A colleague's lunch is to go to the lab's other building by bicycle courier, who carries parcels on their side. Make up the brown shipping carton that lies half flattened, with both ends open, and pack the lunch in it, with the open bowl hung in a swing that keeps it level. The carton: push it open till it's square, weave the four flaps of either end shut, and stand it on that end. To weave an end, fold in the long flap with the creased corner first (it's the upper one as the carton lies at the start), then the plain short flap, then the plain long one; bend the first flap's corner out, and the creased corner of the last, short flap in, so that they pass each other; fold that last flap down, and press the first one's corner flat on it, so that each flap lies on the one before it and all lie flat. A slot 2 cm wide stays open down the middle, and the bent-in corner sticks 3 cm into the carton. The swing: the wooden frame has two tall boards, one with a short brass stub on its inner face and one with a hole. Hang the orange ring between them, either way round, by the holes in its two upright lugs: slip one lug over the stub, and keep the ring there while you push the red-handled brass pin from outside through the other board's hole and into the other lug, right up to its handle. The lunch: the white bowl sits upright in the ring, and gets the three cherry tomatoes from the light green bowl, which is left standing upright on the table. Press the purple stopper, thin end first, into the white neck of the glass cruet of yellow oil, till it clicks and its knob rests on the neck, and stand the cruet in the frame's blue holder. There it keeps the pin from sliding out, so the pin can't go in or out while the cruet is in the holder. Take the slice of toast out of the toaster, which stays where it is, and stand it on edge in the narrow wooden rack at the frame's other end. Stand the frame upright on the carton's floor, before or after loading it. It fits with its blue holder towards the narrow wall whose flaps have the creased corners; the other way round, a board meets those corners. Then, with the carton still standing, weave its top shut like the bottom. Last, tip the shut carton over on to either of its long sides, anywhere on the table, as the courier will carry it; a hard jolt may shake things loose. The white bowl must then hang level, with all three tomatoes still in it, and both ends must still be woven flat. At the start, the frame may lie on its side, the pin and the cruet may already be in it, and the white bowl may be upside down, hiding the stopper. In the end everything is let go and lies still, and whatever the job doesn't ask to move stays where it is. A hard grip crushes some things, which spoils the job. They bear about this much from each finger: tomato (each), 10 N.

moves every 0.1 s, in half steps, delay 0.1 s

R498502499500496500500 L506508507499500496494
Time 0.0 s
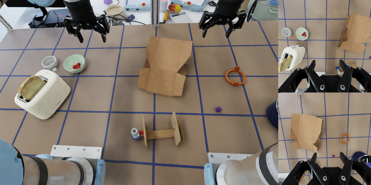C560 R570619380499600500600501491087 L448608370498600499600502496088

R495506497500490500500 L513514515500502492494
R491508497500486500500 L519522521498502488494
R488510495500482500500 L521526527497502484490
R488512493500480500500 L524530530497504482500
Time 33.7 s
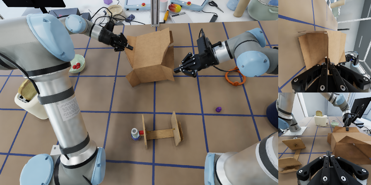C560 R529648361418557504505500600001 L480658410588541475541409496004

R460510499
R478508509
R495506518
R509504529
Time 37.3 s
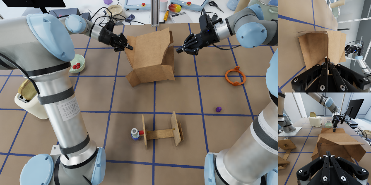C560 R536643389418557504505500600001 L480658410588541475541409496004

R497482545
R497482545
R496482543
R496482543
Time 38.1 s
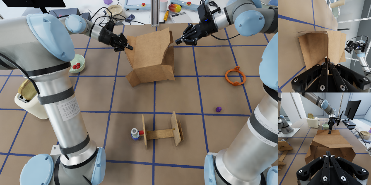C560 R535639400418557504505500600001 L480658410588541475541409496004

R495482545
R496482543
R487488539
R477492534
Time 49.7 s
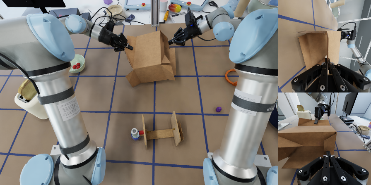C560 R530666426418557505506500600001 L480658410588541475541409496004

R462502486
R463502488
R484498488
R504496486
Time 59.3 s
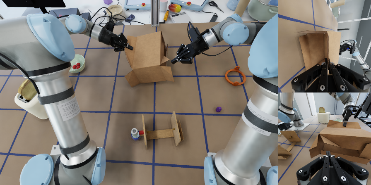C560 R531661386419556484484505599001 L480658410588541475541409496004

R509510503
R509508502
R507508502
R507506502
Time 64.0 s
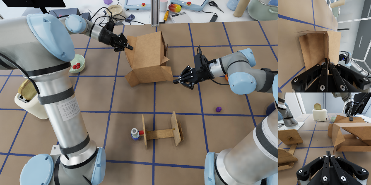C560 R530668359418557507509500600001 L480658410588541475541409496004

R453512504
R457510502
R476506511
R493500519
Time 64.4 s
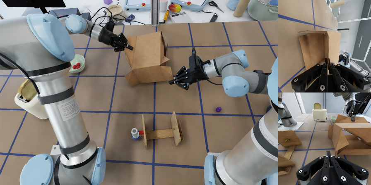C560 R525670359418557507509500600001 L480658410588541475541409496004

R511496528
R521492535
R526492538
R524492532
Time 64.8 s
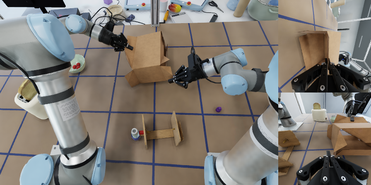C560 R526669363418557507509500600001 L480658410588541475541409496004

R523494535
R522494537
R521494542
R516496545
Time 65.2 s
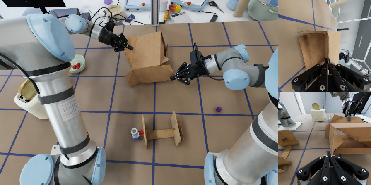C560 R529669367418557507509500600001 L480658410588541475541409496004

R512496547
R507498546
R502498548
R497500547
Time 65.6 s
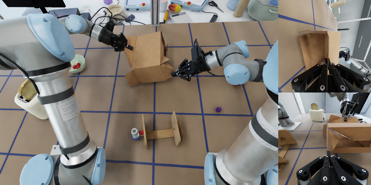C560 R531669372418557507509500600001 L480658410588541475541409496004

R495500539
R488502537
R484502538
R484502532
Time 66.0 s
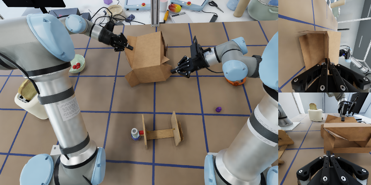C560 R530669377418557507509500600001 L480658410588541475541409496004

R478504532
R474504531
R474504526
R470506524
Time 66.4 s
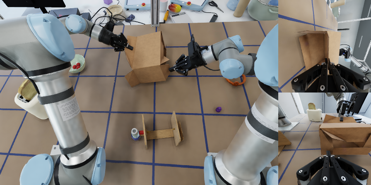C560 R527670380418557507509500600001 L480658410588541475541409496004

R465506521
R468506518
R485498513
R504488507
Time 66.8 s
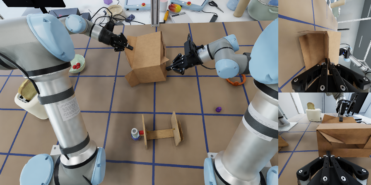C560 R524671383418557507509500600001 L480658410588541475541409496004

R520480504
R530474502
R536468502
R540468501
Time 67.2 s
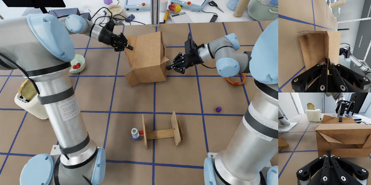C560 R526669383418557507509500600001 L480658410588541475541409496004

R540468501
R538470501
R530466502
R522460504
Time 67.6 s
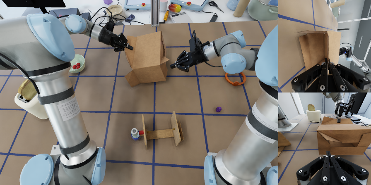C560 R531666383418557507509500600001 L480658410588541475541409496004

R516454506
R511450507
R509448508
R509446508
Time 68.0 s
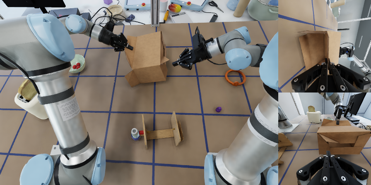C560 R533661383418557507509500600001 L480658410588541475541409496004

R509446508
R506456507
R498456507
R492458507
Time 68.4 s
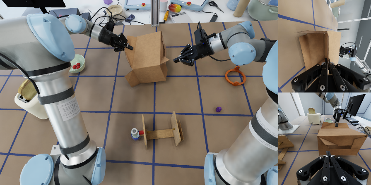C560 R533655384418557507509500600001 L480658410588541475541409496004

R484456509
R478454509
R476454509
R474452510
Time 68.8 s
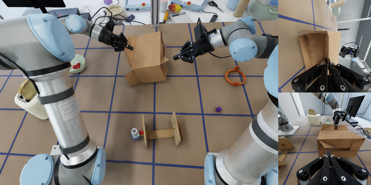C560 R532651385418557507509500600001 L480658410588541475541409496004

R478460509
R473472508
R466484506
R460494506
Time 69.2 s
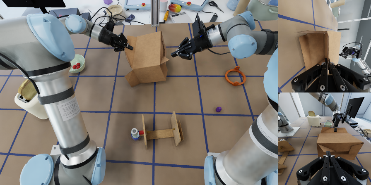C560 R529647386418557507509500600001 L480658410588541475541409496004

R456500505
R452506506
R466514498
R481522491
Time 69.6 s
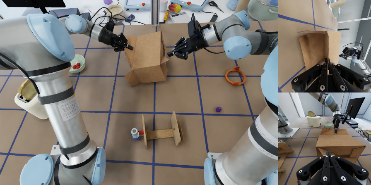C560 R524647386418557507509500600001 L480658410588541475541409496004

R495530485
R504534480
R506538477
R504540478
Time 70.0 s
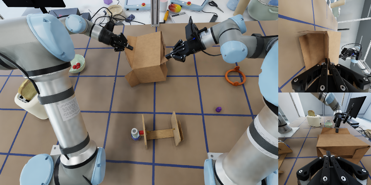C560 R523651385418557507509500600001 L480658410588541475541409496004

R501530483
R495532485
R490532486
R488526489
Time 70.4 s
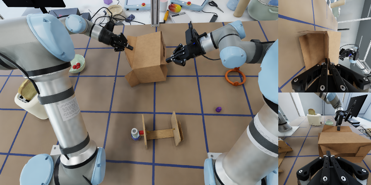C560 R523655382418557507509500600001 L480658410588541475541409496004

R483526491
R479524492
R477520494
R478516496
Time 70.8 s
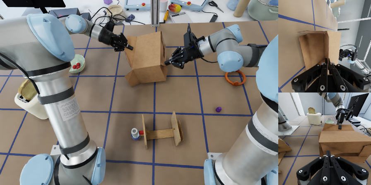C560 R521658381418557507509500600001 L480658410588541475541409496004

R480510497
R485506498
R487504500
R491502498
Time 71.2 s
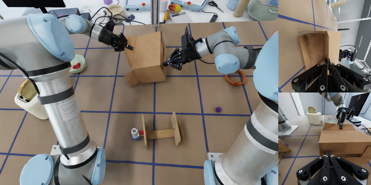C560 R519660381419557507509500600001 L480658410588541475541409496004

R506498498
R518494497
R530490495
R541486496
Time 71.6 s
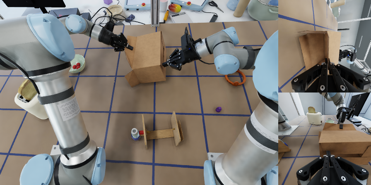C560 R520660381418557507509500600001 L480658410588541475541409496004

R543484496
R543484496
R541486496
R530488497
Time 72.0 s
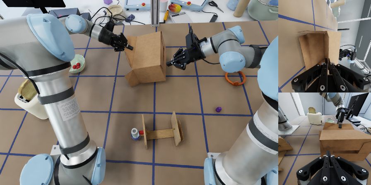C560 R525658380418557507509500600001 L480658410588541475541409496004

R529490498
R524490497
R525490499
R525488499
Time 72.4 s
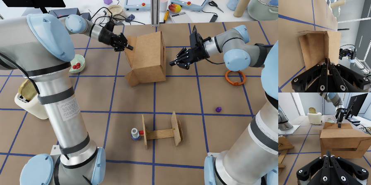C560 R529658380418557507509500600001 L480658410588541475541409496004

R525488499
R523488499
R521490500
R518490499
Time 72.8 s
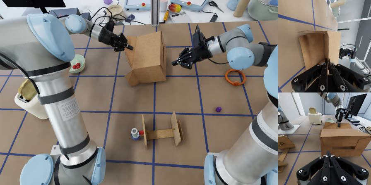C560 R532657380418557507509500600001 L480658410588541475541409496004

R516490499
R515492500
R513492500
R511492501
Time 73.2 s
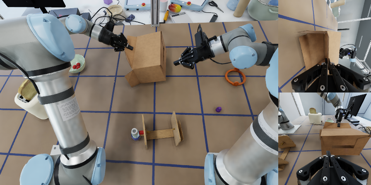C560 R533656379418557507509500600001 L480658410588541475541409496004

R511492501
R511492501
R509492502
R509492502
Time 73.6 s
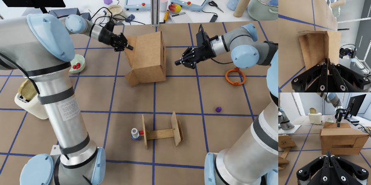C560 R535656379418557507509500600001 L480658410588541475541409496004

R509492502
R508494500
R508494500
R508494500
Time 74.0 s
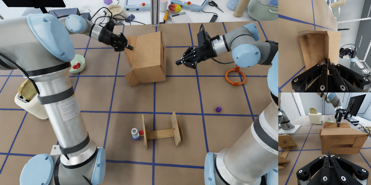C560 R536656379418557507509500600001 L480658410588541475541409496004

R508494500
R508494500
R509494502
R506494500
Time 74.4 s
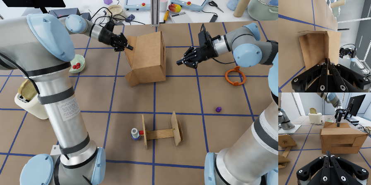C560 R537656379418557507509500600001 L480658410588541475541409496004

R504494501
R502494501
R501494502
R501494502
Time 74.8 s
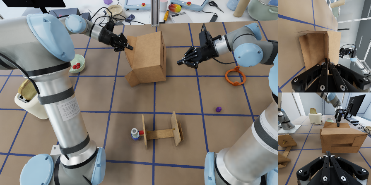C560 R537655379418557507509500600001 L480658410588541475541409496004

R501494502
R501496502
hold
hold
hold
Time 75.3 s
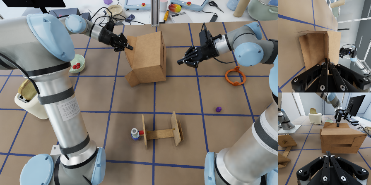C560 R537655379418557507509500600001 L480658410588541475541409496004

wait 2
R510496499 L506498498499500504497
R520490498 L510496499500500508497
R530486497499498498500 L514494498501500510497
R537480497 L516492499502500512497
R541478496501496498499 L518492499502500514497
R543478498 L518492499500500515497
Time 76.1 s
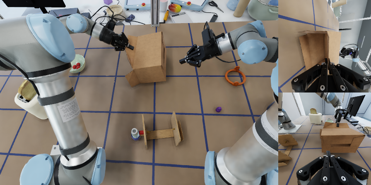C560 R541653379419558507508500600001 L481658410586545475546411496004

R545478497 L518490499501500516497
R539480497501496498500 L516492499500500515497
R539488499503492495500 L518492499501500516497
R542496500506488492500 L520492498503500516497
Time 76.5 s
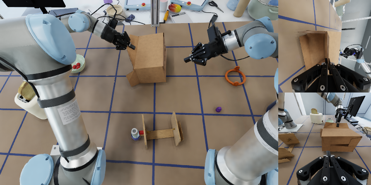C560 R546650379419559506506499600001 L483657410583551475551414496004

R544502501507484489500 L522492498501500518497
R546506501507480489500 L524492497502498520497
R546510501507480489499 L527492498502498522497
R546516501507478488514 L524488495503500524497
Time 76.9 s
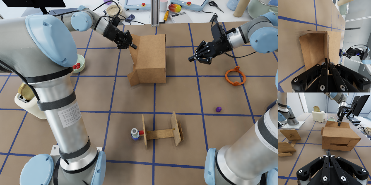C560 R551650379421562502499496600001 L486656410578557476558419495004

R547518503509476487505 L523484493504500528497
R547522503509476487505 L520482490503500530497
R545522503509474487505 L518478490503500530497
R537520504507480489493 L515482494503500524497
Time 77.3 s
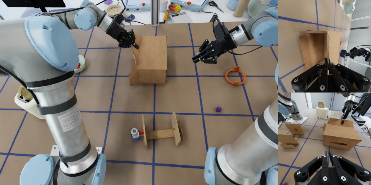C560 R557652379425566497489492599007 L488655409571566476567426494004

R535520504507480488500 L507476489503500524497
R537520504507480488500 L502470485503500524497
R539522503509478487500 L498464480504500526497
R540522503509476487500 L495460476504500528497
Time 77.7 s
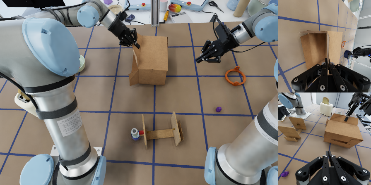C560 R561654380429570493480490597006 L489653407563574477575434494004

R534520502507480489495 L494466481503500524497
R536520502507480488514 L496466478504500526497
R537522504507480488505 L496466478504500526497
R541524504509478487505 L496464474504500528497
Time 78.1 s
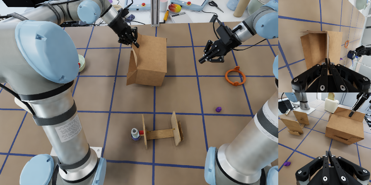C560 R566657380434574489471488595001 L488649405555581478582443493004

R543524504509476487509 L496464472503500530497
R534520502507480489500 L498470478503500524497
R534520502507480488500 L498472478503500524497
R537520504507480488500 L499472477503500524497
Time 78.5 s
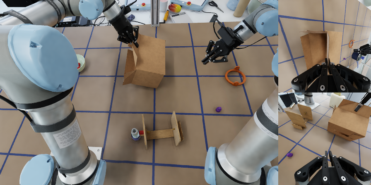C560 R571659381439578486462486591010 L487645402545587479588453492004

R539522505509478487500 L499472475504500526497
R541524504509476487500 L500470473503500530497
R533520505507480489500 L502476479503500524497
R535520504507480488505 L502478479503500524497
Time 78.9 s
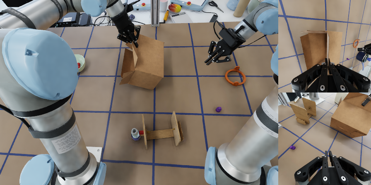C560 R575661381444582484453485587010 L487643399535591480592463491004

R535522504507478488505 L501480477503500524497
R539522503509476487505 L503478474504500526497
R541524504509476487505 L502478472503500530497
R532520503507480489500 L504482478503500524497
